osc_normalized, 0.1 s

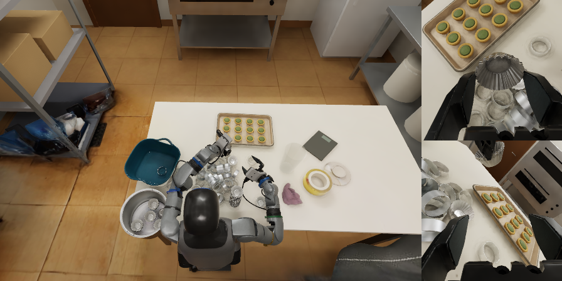R 337 -209 124, 87 47 -13, 44 -62 65, 69. L 412 -102 158, 58 -50 -65, -74 -66 -15, 52. Camera -193 -20 1123, 56 -1 -83, -3 -100 -1

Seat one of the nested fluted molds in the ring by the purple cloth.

[0.034, 0.045, 0.021, -0.023, -0.045, 0.016, -0.70, 0.000, 0.000, 0.000, 0.000, 0.000, 0.000, -0.14]
